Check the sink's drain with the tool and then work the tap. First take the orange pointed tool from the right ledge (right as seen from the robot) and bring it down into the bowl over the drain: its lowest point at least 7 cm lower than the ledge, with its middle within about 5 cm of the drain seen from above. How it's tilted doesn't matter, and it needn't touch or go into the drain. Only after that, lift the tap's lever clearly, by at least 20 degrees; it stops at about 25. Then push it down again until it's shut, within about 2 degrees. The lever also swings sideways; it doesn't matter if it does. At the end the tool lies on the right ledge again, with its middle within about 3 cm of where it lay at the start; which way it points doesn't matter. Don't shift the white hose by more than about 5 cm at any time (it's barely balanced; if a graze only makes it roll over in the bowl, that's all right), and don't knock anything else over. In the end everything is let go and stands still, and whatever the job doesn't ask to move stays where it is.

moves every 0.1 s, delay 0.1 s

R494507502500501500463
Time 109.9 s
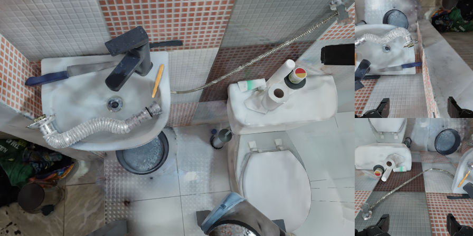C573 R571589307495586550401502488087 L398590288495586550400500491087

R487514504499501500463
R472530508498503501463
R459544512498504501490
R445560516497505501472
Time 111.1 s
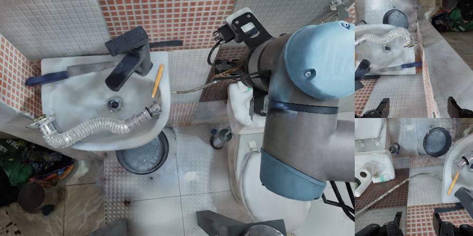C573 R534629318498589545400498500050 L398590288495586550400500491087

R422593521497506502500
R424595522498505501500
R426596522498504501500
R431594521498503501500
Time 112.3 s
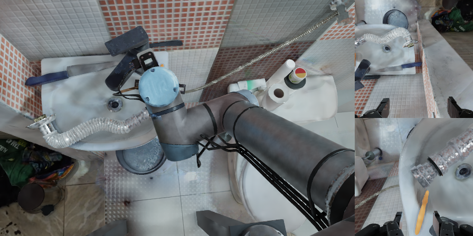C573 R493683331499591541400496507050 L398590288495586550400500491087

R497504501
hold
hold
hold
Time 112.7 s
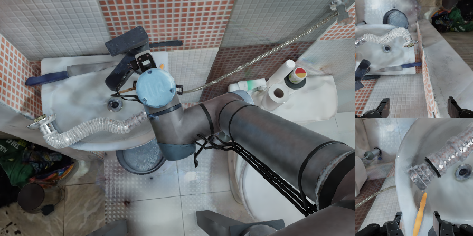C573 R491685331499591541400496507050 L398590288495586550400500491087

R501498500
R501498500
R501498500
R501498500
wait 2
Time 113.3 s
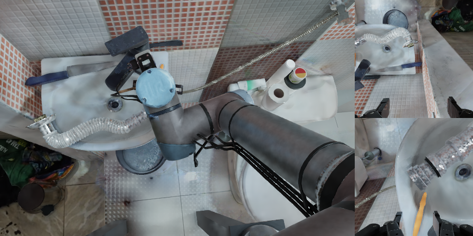C573 R492685331499591541400496507050 L398590288495586550400500491087

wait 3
R499507502
R499512504
R498520507
R497527510
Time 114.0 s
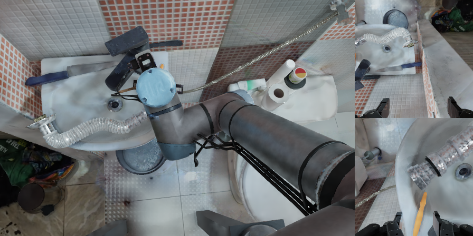C573 R492686332499591541400496507050 L398590288495586550400500491087

R497529512
R497530513
R497526511
R498521509
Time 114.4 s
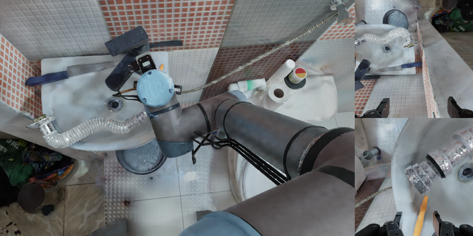C573 R491693334499591541400496507050 L398590288495586550400500491087

R498514506
R499509504
R499505503500501500460
R499503502500501500460
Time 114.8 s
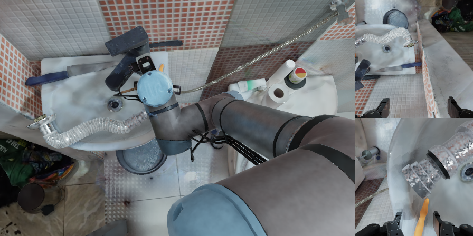C573 R491696336499591541400496507050 L398590288495586550400500491087

R499502501500501500460
hold
R500501500500500500460
R500500500500500500473
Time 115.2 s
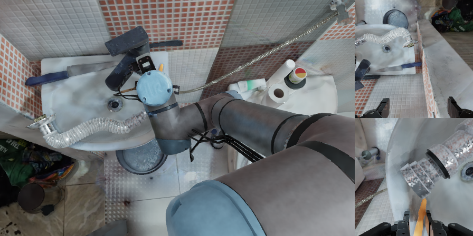C573 R490697336499591541400496508019 L398590288495586550400500491087

R500500500500500500488
R500500500500500500489
R500500500500500500489
R500500500500500500489
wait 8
R502491501
R505482502
R509462503
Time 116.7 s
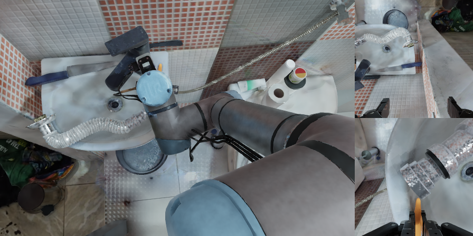C573 R490696336499591541400496508011 L398590288495586550400500491087

R512445503500499500490
R509434490497495500490
R505427477494492499490
R498425461491489499490
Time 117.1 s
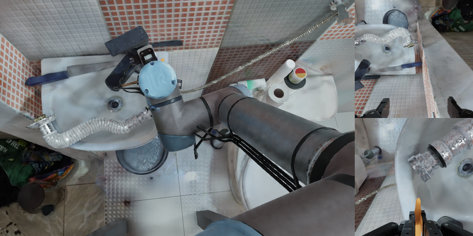C573 R493685336499592540400496507011 L398590288495586550400500491087

R493424448488486499490
R485426441486483498490
R478427438484481498490
R463434443481478496490
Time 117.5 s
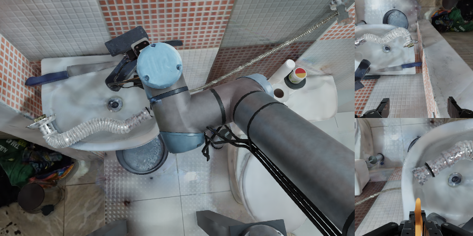C573 R491666323496595530400498494011 L398590288495586550400500491087

R451441449479476495490
R437454463478474494490
R426466474478474493490
R418480487478474491490
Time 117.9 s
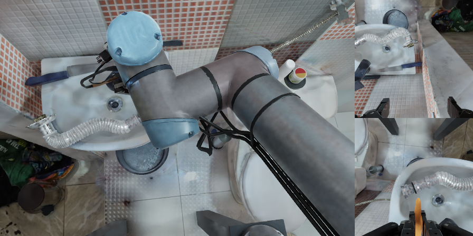C573 R480654313496599515403499477011 L398590288495586550400500491087

R413490497479474490490
R413504505479474488490
R415515511479473487490
R425533518480473486490
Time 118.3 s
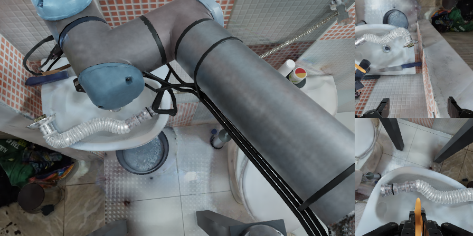C573 R458651312504600494411501454011 L398590288495586550400500491087

R435548523481474485490
R453565528483476486490
R468577531485478486490
R483586533487480487490
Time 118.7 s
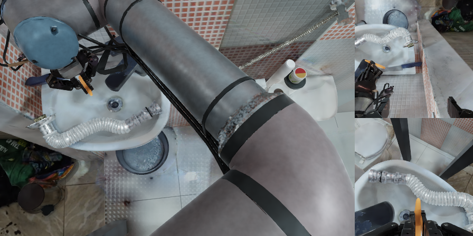C573 R443663318519597482423503436011 L398590288495586550400500491087

R493591534489481487490
R505592528490483488490
R513591521491485489490
R520581511493487491490
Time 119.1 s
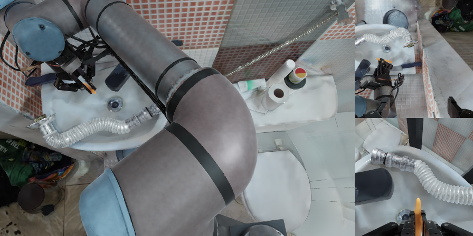C573 R442684326532592477434504425011 L398590288495586550400500491087

R525572503494490492490
R524555499496493494490
R521543495497495496490
R515528496498497497490
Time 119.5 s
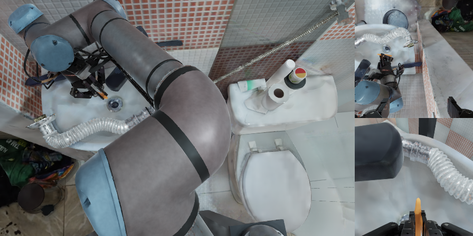C573 R446699327539589476440504420011 L398590288495586550400500491087

R510517497
R506509498
R504505499
R502503499
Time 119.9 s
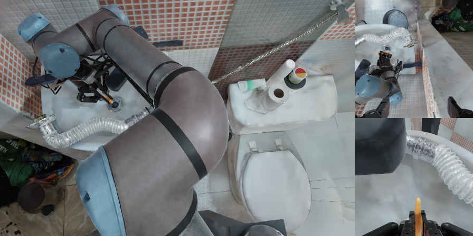C573 R449704326541588476442504419011 L398590288495586550400500491087

R502502500
hold
hold
hold
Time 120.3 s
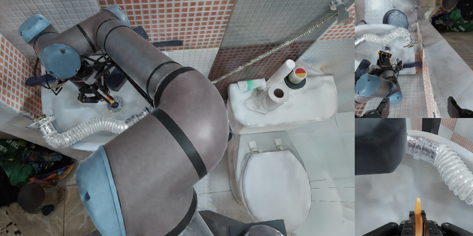C573 R450704326541588475442504419011 L398590288495586550400500491087

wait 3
R495492502501501501490
R490485503
R482467505502503503490
R474451507503505505490
R473433500505508507490
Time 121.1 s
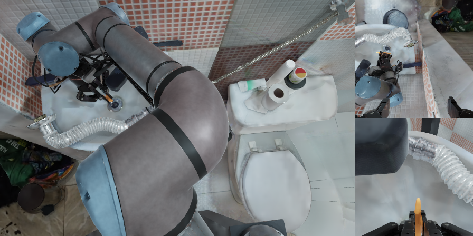C573 R448702327540588475441504419011 L398590288495586550400500491087

R475420493506511509490
R481412483507513510490
R487408475508514511490
R497408469509516512490
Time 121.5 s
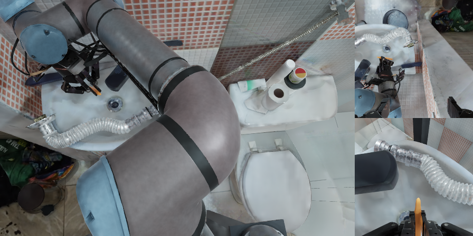C573 R442682325531592477433504426011 L398590288495586550400500491087

R504409466511517512490
R518416466513519513490
R531423467515521514490
R548439472516523515490
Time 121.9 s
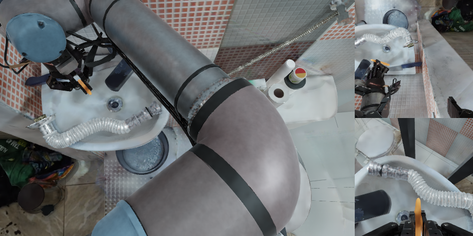C573 R444661317519597482423503436011 L398590288495586550400500491087

R562453476517524515490
R574470481518525514490
R581483485519525513490
R585495491519525511490
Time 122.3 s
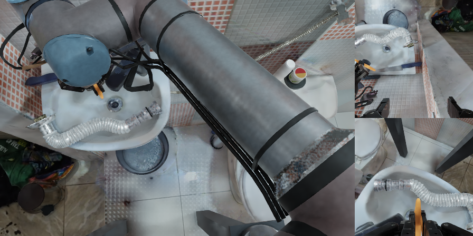C573 R457651313506600492413501451011 L398590288495586550400500491087

R586503496520524511490
R583516507521524510490
R579526517522524509490
R566539530522522507490
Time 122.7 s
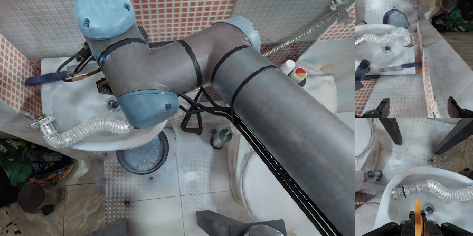C573 R477652312497600508405499470011 L398590288495586550400500491087

R555548541521520506490
R540557551520518505490
R529563558518515504490
R519567558516513503490
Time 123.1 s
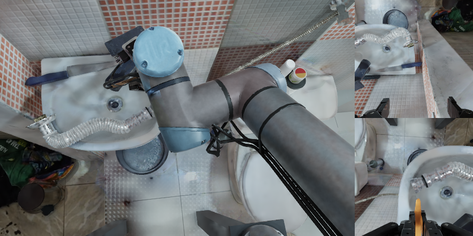C573 R492665323494596528401498488011 L398590288495586550400500491087

R512569556515511503490
R505566543511508502490
R500563531508506501490
R496557519505504501490
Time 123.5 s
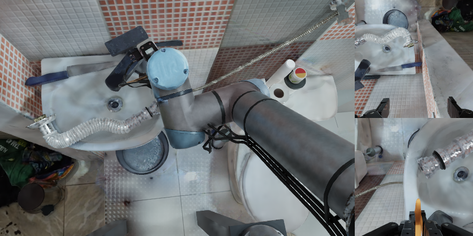C573 R494681336495592539400496496011 L398590288495586550400500491087

R493551510503502501490
R493541505
R493533502
R495522501
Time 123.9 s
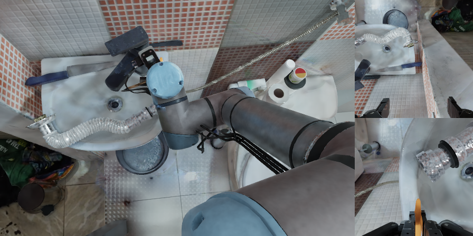C573 R493692338495591541400496498011 L398590288495586550400500491087

R497513500
R498507500
R498503500
R499501500
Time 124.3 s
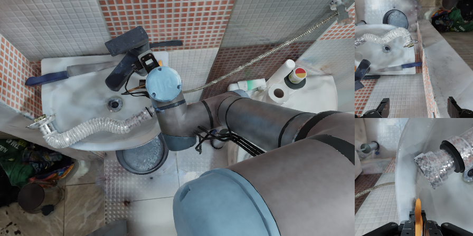C573 R492696339495591542400496498011 L398590288495586550400500491087

hold
hold
hold
R499499500500500500516
R500500500500500500516
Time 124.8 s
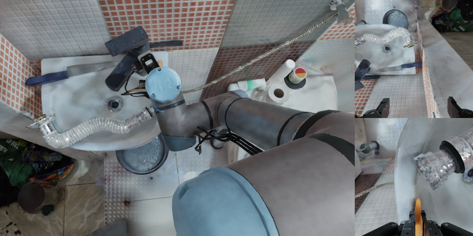C573 R492696339495591542400496498011 L398590288495586550400500491087

R500499500500500500516
R500499500500500500516
R501492497500500500514
R503484495
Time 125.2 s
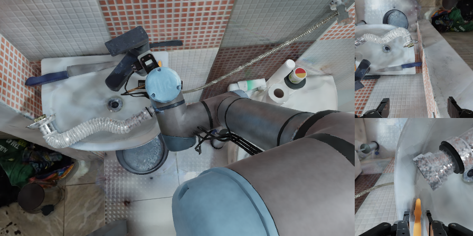C573 R492696338495591542400496498027 L398590288495586550400500491087

R504466489500502500500
R506451483500504500500
R505436479499510502500
R502426475499516503500
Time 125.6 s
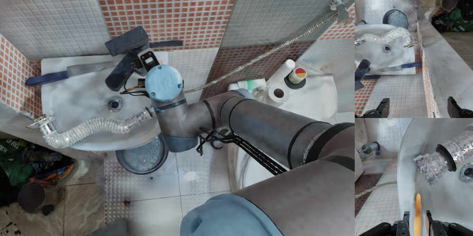C573 R493689337496591542400496499027 L398590288495586550400500491087

R496421476500523505500
R490418478500528506500
R483419483501532506500
R477421487501535507500
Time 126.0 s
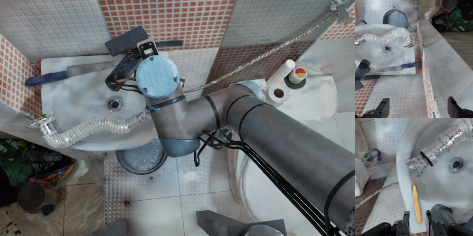C573 R492671331500591541402492516027 L398590288495586550400500491087

R469426493502538507540
R463430497503539507540
R455439505504540507540
R448447512504541507540
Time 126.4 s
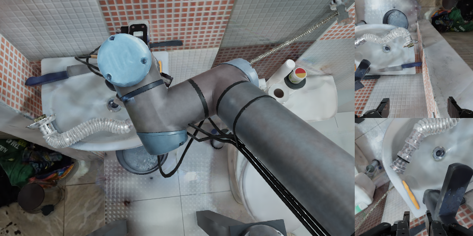C573 R485654329507591541412487545031 L398590288495586550400500491087

R443460519504538507536
R440472525504536506521
R443483526504530505507
R448492526504526504505
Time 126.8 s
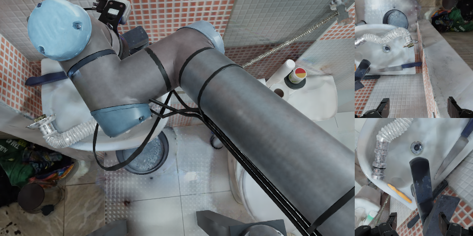C573 R470642334516590541434479572069 L398590288495586550400500491087

R459497522503519503500
R468501518502514502500
R479502512501509501500
R487502507501505500500
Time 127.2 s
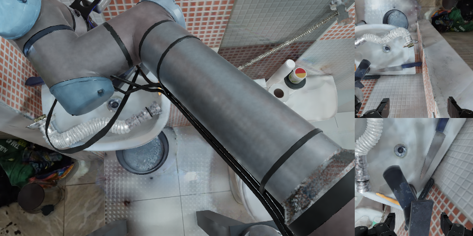C573 R462641339520589540445476580072 L398590288495586550400500491087

R493501504
R497501502
hold
hold
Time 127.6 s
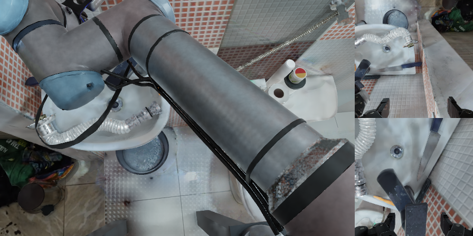C573 R459641340521589540448476582072 L398590288495586550400500491087

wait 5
R501506502
R503511504
R505521509
R508529512
R508532513
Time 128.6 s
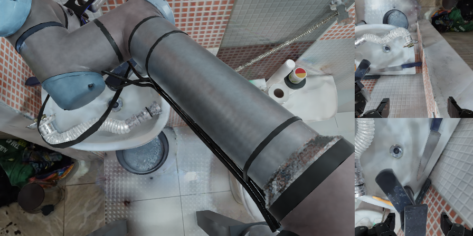C573 R460644341522589540448476582072 L398590288495586550400500491087

R508533513499501500500
R507527511
R505522509
R504515506
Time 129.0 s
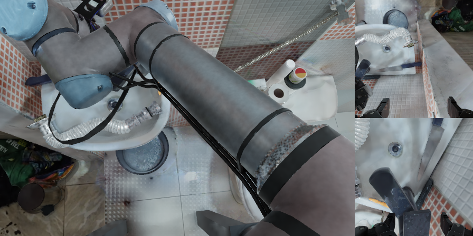C573 R461651344522589540448476582072 L398590288495586550400500491087

R502509503
R501505501
R501503500
R501502500500500501460
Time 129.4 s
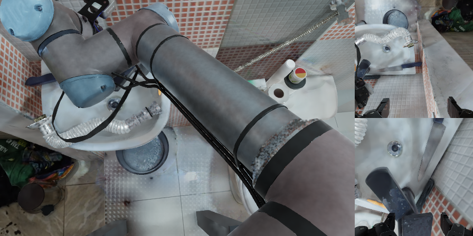C573 R462653345522589539449476582072 L398590288495586550400500491087

R501502500500500501460
R501501500500500500460
hold
R500499500500500500460
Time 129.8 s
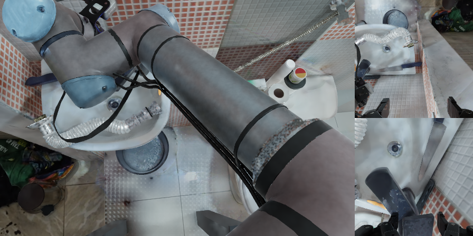C573 R462654345522589539449476583056 L398590288495586550400500491087

R500499500500500500460
R500499500500500500460
R500499500500500500460
R500499500500500500460
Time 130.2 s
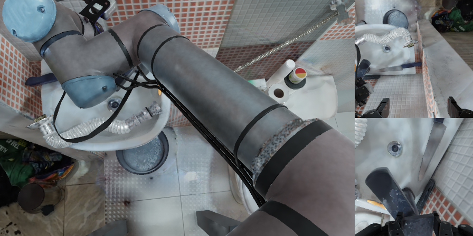C573 R462654345521589539449476583047 L398590288495586550400500491087

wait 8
R500497500500500501490
R501496501499500503490
R503492502497500506490
R504488503495500508490
R506486504494500510490
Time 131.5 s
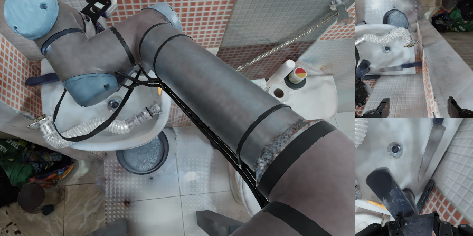C573 R462653345520590538449476583047 L398590288495586550400500491087

R508484504493499511490
R508484505494499511490
R509485506494499511490
R508487505495500509490
